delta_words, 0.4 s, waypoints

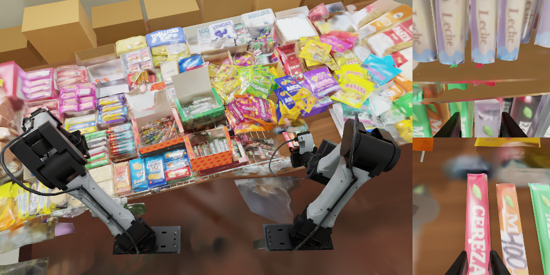R 349 896 392, -19 67 72, 96 0 26, 17. L -484 832 350, 10 100 2, -34 2 94, 31. Camera 922, -2 89 45, 100 2 0

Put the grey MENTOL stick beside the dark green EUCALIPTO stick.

R left 3 down 8 near 5 tipnear 2 cw 1 close 17 L left 1 down 1 away 2 tipaway 0 close 1
